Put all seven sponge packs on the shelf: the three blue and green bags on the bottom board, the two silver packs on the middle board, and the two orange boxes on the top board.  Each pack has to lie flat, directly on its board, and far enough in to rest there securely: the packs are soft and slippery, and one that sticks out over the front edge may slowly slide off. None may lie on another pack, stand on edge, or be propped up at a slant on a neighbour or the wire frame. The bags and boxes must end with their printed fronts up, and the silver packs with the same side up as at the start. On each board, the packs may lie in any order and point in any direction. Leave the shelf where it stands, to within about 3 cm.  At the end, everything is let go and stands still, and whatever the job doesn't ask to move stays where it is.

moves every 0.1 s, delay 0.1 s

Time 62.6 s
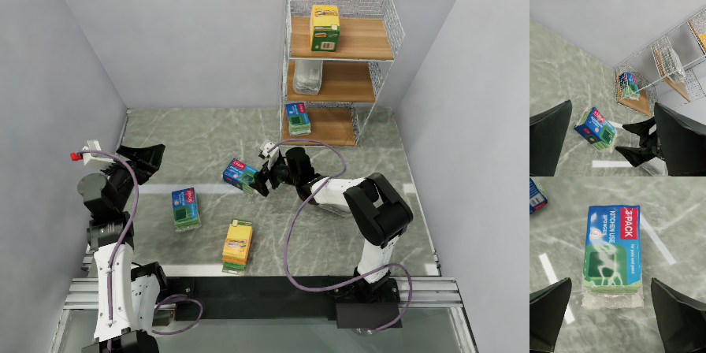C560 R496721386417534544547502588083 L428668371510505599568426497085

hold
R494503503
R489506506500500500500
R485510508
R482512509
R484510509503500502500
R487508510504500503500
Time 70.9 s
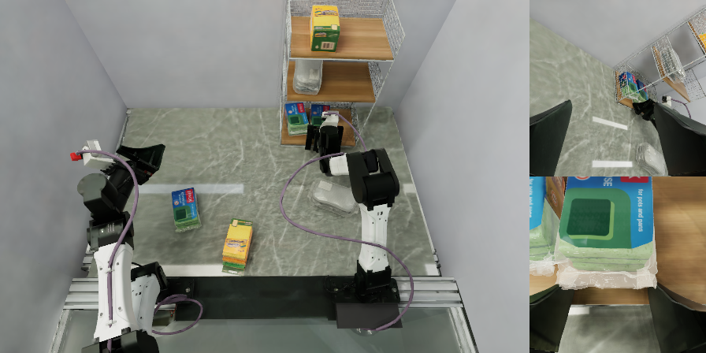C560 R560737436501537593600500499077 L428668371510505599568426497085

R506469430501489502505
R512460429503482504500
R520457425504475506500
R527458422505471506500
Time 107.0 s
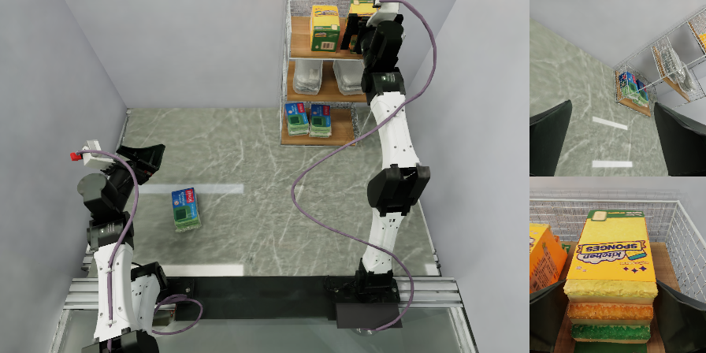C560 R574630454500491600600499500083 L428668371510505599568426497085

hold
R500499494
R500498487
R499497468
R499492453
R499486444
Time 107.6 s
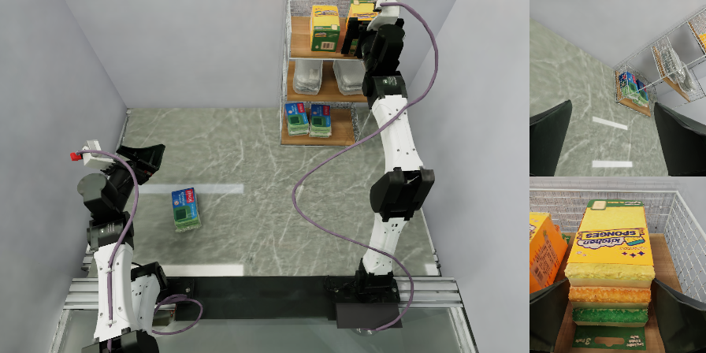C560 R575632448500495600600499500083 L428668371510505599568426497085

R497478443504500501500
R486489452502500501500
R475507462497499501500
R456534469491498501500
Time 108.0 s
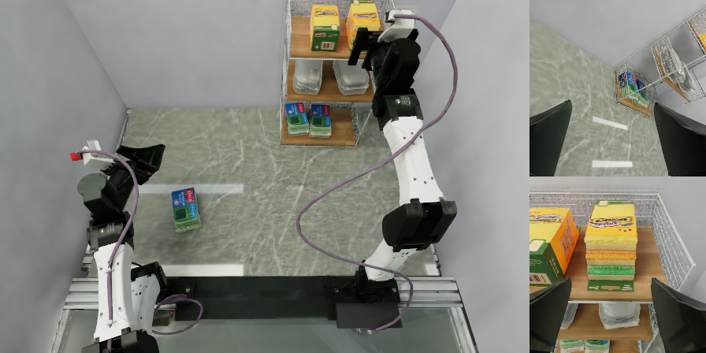C560 R574623428500490599600499500083 L428668371510505599568426497085

R444553472487498500500
R436565470485499500500
R434564468486500500500
R437561467487502500500
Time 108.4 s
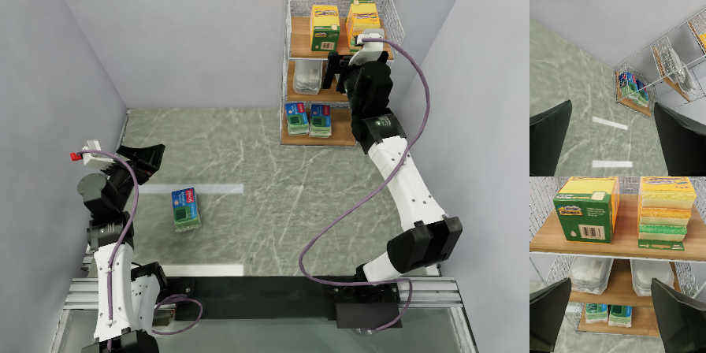C560 R554634416493499600600499507083 L428668371510505599568426497085

R440559467488503500500
R441559467489503500500
R441560466490503500500
R441559466491503499500
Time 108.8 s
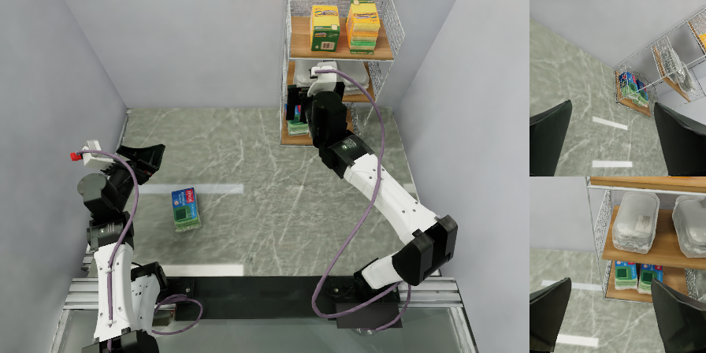C560 R531651404488510599599499512083 L428668371510505599568426497085

R440558466492503499500
R438560467493504499500
R437567468492504498500
R437571467492503497500
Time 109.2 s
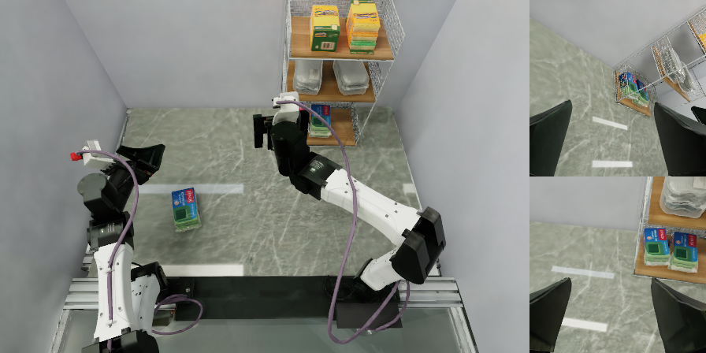C560 R509663391484516597599500516083 L428668371510505599568426497085

R438570466493503497500
R439568465495503497500
R439566463497502498500
R438561463498502499500
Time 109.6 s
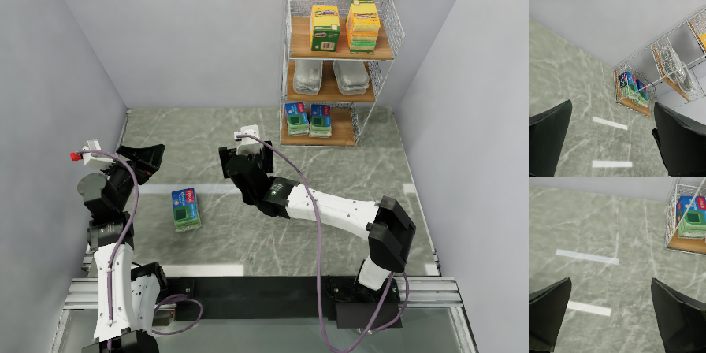C560 R488683378481523595598498520083 L428668371510505599568426497085

R436555463500502501500
R436552464501502502500
R437554463501501501500
R441555464501501501500
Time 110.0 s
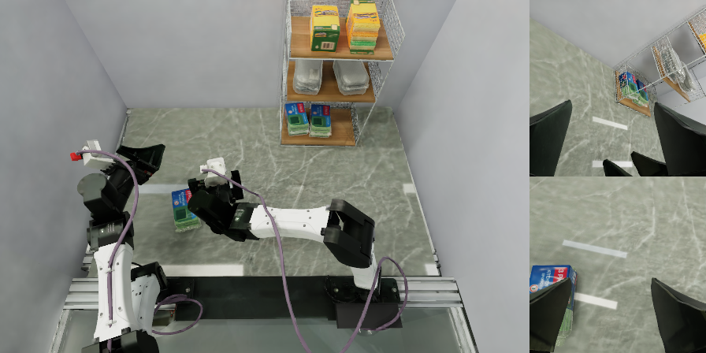C560 R466699365476525594597499525083 L428668371510505599568426497085

R445554465501501500500
R455548471501501499500
R464542476502502498500
R480534484502502496500
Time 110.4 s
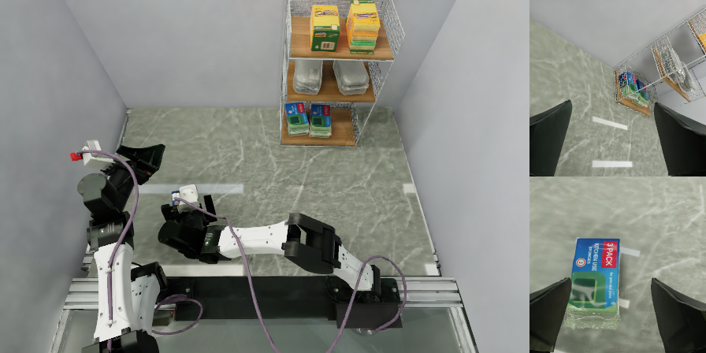C560 R446712354471524593596503529083 L428668371510505599568426497085

R489528490502503495500
R499523495501503495500
R502519498501504495500
R505519499501503494500
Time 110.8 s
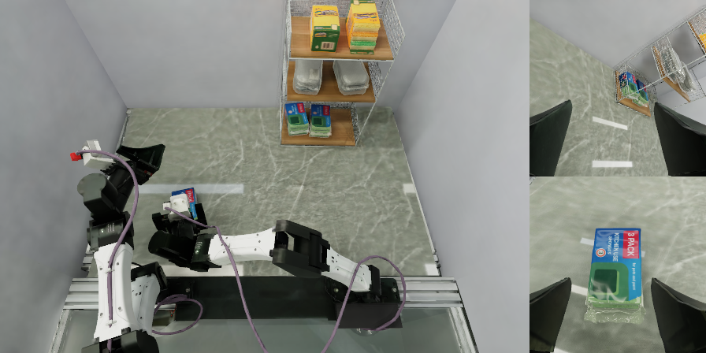C560 R441715351470523593595505529083 L428668371510505599568426497085

R506519499501503493500
R506520499501503493500
R506520499501503493500
R505519498501502493500
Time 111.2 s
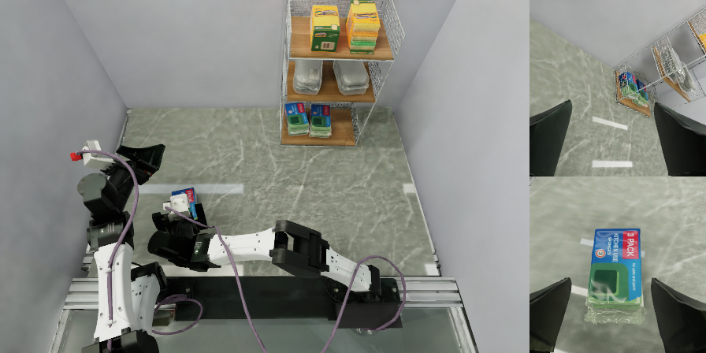C560 R441717351472523593596503528083 L428668371510505599568426497085

R504513498501501495500
R502504498
R501498500
R500497501
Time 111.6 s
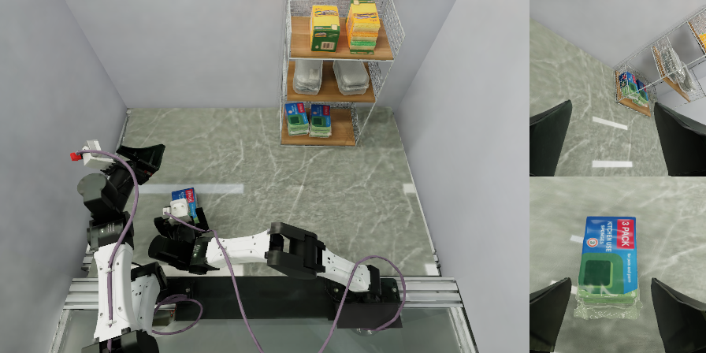C560 R442721350474524594596498527083 L428668371510505599568426497085

R500497501
R500497501
R500498501
R500498501
R500498501
R500498501
hold
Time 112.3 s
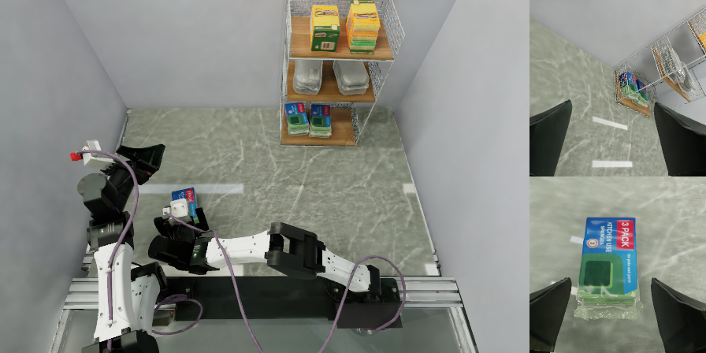C560 R442720350474524594596499527083 L428668371510505599568426497085

hold
hold
hold
hold
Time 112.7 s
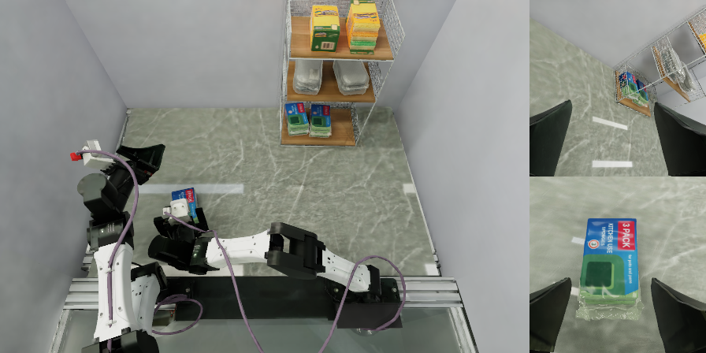C560 R442720350474523594596500527083 L428668371510505599568426497085

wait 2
R500498500
R500497499
R498501504
R496505509
R496508510
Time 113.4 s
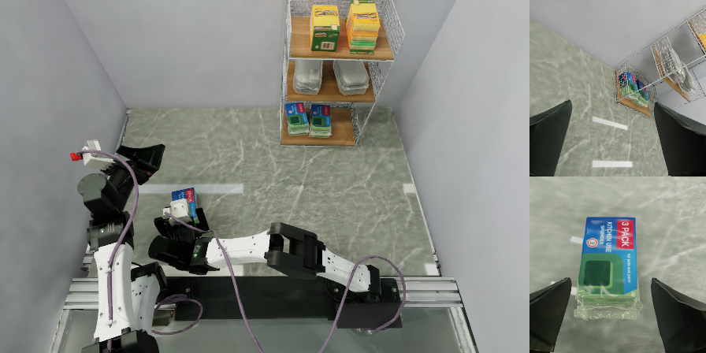C560 R442721350474524594596499527083 L428668371510505599568426497085

R495512509
R495516507
R496521505
R496527502
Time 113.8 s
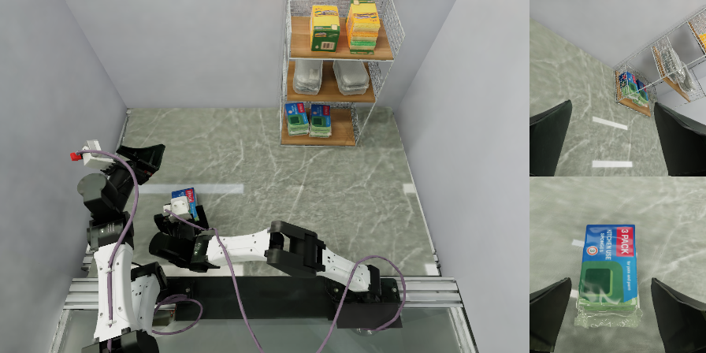C560 R442719352474522594596500526083 L428668371510505599568426497085

R497534502
R498546501499500496500
R499555501498500496500
R499554501498500496500
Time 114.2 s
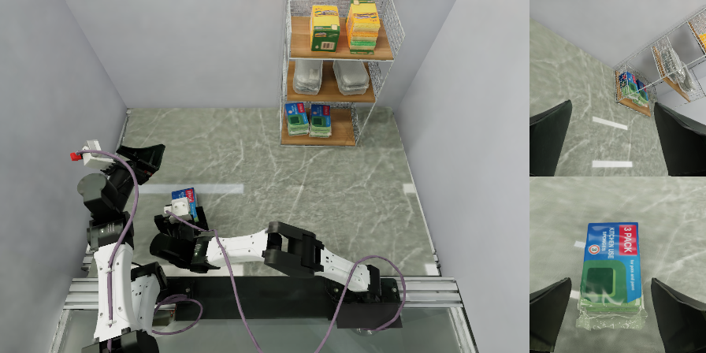C560 R441723353474521594596501526083 L428668371510505599568426497085

R499546501
R499532501
R498523501
R499519501
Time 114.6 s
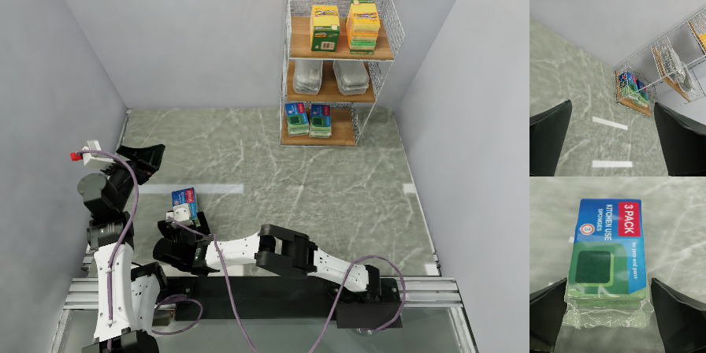C560 R441731353475523594596499526083 L428668371510505599568426497085

R499519501
R500520501
R500520501
R500519501
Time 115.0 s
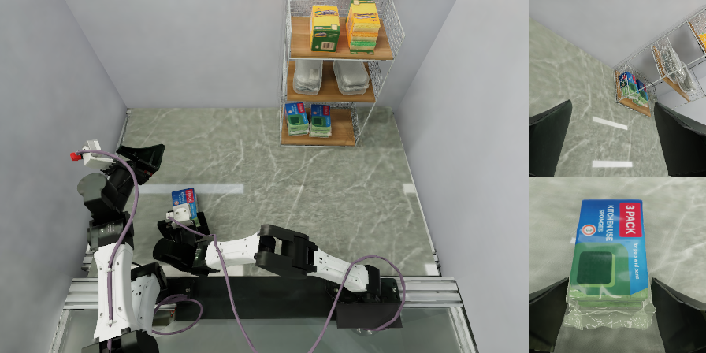C560 R441732353475522594596499526083 L428668371510505599568426497085

R500513501
R499504501
R498497500
R498496500
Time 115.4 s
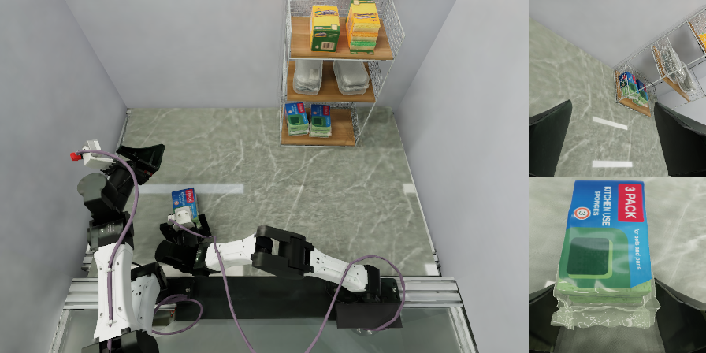C560 R441737353475524594596497526083 L428668371510505599568426497085

R498496500
R498496500
R499496500
R499496500
R499496500
R499496500
R499496500
R499496500
R499496500
R499496500
R499496500
R499496500
R499496500
R499496500
R499497500501500501465
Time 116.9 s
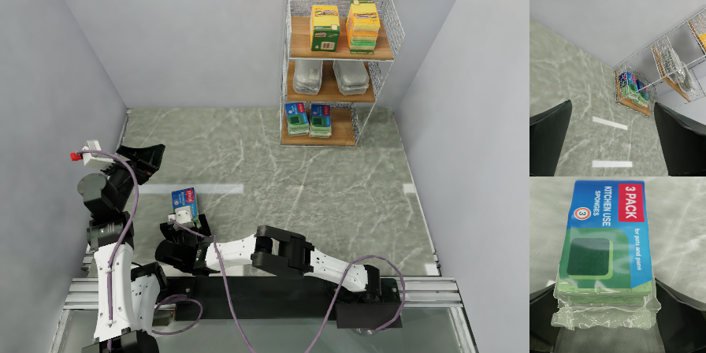C560 R441737353475524594596498526083 L428668371510505599568426497085

R499497500501500501465
R500497500501500500475
R500498500500500500484
R501498500500500500484
